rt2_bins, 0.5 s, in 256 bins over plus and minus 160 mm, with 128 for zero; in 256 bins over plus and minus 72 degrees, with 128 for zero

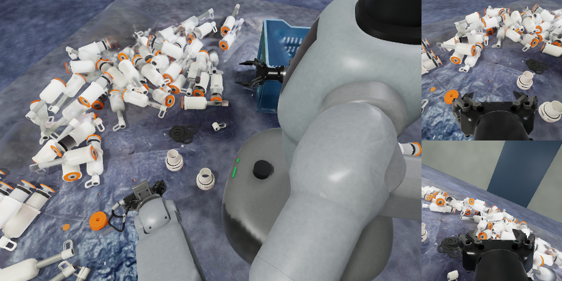R 311 -389 329, 98 7 -20, 14 -92 38, 87. L 459 211 254, 57 -40 -72, -59 -81 0, 96. Camera 120 460 1028, 21 -55 -81, -94 -35 0

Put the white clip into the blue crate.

0 161 169 50 119 169 150 91 128 128 128 128 128 128 1
